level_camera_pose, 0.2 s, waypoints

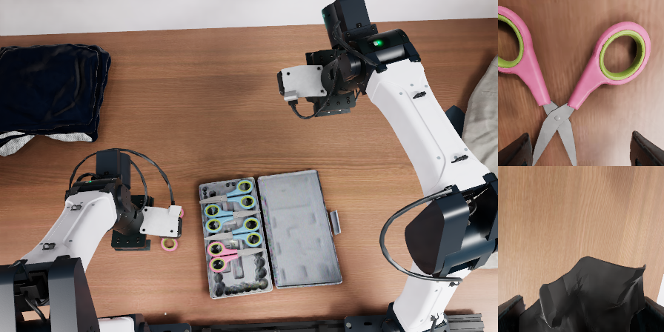R 125 690 419, -22 92 33, -15 -37 92, 68. L -224 865 185, 8 100 1, 0 1 -100, 60. Camera 896, 0 93 36, 100 0 0
R531672355478592533485463592068 L444716296508600501500501400060

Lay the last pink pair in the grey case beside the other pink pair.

R531672355478592534485463592028 L447715302533594504493507400061
